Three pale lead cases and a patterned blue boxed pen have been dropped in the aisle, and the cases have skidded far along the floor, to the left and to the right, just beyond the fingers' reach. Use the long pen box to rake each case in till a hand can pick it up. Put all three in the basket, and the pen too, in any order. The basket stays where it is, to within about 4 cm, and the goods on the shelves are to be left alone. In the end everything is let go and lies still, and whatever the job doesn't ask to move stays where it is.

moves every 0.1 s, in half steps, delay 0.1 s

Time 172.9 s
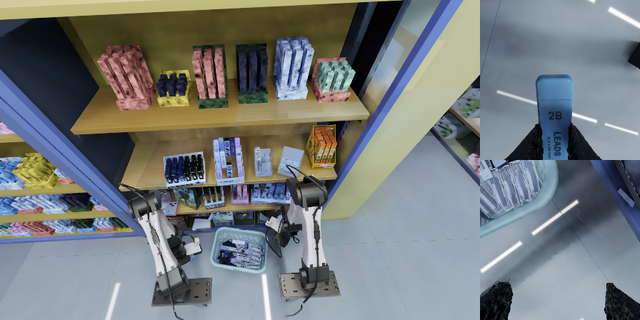C551 R543767333484598510556501583063 L422781309504600492544490411019

R494498499502492504500 L648460547502530498490
R494498495502492504500 L651486519492528497490
R494498495502492504500 L649508497484528499490
R494498495502494504500 L641538490484530501490
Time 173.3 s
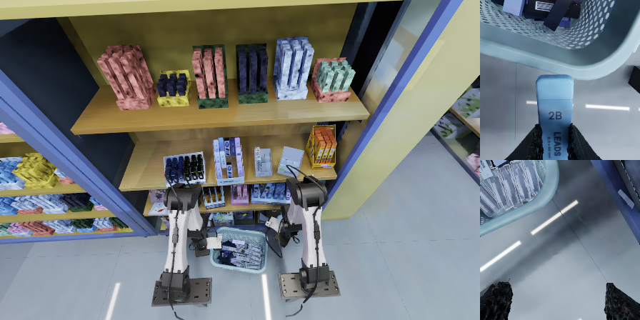C551 R543767333484598510555500584063 L450775319501600494513494401019

R494498499502494504500 L632560484484530503490
R494498499502494504500 L599598469482526504490
R494498499502494504500 L573622464481522506490
R494498497502494504500 L537638473488510503490
